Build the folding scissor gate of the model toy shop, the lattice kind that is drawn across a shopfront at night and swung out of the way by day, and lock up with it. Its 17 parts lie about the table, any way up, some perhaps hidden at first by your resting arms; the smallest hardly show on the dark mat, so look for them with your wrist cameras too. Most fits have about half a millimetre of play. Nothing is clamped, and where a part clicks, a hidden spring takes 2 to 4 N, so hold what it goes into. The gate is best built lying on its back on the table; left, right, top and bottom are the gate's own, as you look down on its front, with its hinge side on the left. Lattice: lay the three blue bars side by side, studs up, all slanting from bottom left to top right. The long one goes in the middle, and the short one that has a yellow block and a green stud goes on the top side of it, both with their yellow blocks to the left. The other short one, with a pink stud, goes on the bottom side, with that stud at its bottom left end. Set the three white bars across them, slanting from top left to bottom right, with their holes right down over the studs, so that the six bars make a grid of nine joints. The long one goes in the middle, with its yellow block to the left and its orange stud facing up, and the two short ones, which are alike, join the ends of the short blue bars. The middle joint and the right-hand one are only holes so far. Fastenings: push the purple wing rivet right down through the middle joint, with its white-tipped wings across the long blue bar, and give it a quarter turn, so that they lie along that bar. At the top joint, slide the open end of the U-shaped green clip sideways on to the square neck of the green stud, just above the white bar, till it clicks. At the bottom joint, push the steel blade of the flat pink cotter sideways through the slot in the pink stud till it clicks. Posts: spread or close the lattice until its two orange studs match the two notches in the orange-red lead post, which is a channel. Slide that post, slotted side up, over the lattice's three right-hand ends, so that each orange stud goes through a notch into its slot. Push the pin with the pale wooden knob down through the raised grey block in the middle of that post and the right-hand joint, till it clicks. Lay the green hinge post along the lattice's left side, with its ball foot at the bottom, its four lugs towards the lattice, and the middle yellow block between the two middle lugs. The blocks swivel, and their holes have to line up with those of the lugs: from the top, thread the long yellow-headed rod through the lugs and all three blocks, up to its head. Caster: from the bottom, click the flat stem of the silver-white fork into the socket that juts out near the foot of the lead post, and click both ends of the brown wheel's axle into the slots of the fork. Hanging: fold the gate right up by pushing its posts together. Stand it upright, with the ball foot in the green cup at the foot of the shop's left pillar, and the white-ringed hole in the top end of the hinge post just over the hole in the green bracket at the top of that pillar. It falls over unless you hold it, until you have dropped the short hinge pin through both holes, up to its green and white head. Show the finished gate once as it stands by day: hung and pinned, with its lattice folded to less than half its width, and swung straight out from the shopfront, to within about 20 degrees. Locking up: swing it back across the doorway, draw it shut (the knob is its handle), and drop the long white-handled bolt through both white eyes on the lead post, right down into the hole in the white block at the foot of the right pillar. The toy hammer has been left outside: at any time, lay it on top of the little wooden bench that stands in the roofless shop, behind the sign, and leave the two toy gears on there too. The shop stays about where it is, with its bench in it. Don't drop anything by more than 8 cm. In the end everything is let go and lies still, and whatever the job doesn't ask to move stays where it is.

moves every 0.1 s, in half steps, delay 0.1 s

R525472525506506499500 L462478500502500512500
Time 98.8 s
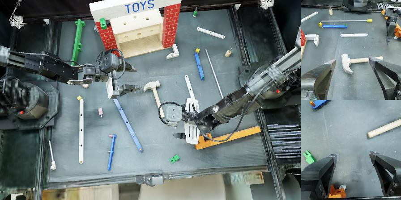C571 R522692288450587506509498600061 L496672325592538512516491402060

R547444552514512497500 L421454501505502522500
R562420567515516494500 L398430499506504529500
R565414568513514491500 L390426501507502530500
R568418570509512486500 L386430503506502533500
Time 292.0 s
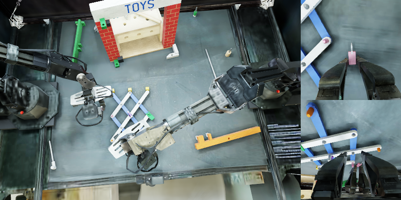C571 R478698281473592527425498434026 L450706303508594467404498474013

R501524506
R502520508
R502522508
R502524508
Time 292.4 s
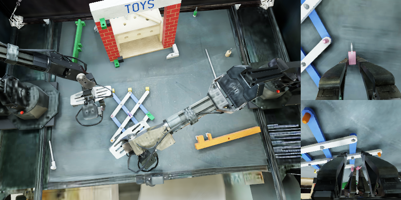C571 R478700281472592526425497433026 L450706303508594467404498474013

R502520508
R502516508
R502512508
R502510508
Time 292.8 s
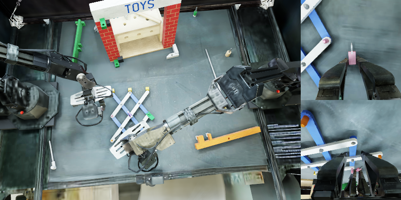C571 R478702281472592527425497434026 L450706303508594467404498474013

R502510508
R502510508
R502510508501502497482
R500506504502500499482
R500502504500500500490
hold
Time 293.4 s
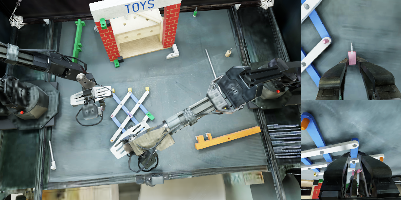C571 R478703282473592527425498434013 L450706303508594467404498474013

hold
hold
R499500503500502500504
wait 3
R499498503493500495500 L500476500
R499496503487500489500 L499454498
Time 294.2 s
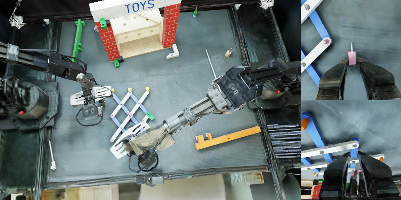C571 R478703282473593527425497434013 L449705303507594467404498474013

R499496503488500490500 L507438501500494500490
R498496501493500495500 L521434505503486496490
L526448507503474496490
R498500496 L528460506503468496490
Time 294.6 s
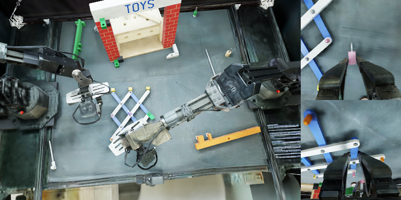C571 R478703282477595522425497434014 L449697303508594467406495465013

R496500497 L531470507503466496490
R498500496 L533472507502466495490
R498500496 L533476507503464494490
L532480506501464493490
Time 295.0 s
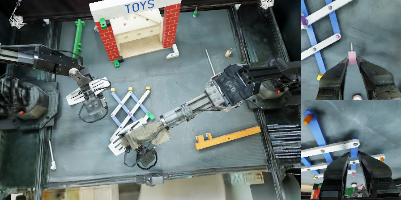C571 R478703282478595522425497434014 L452694304513594470417494445013

L529494503501476493490
L525504505501488493490
L519508501502494495490
L512512501
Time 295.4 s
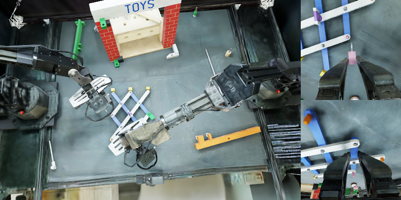C571 R478703282478595522425497434014 L456694304519594472423497437013

L506514499
L504516498
L504514500
L504512500
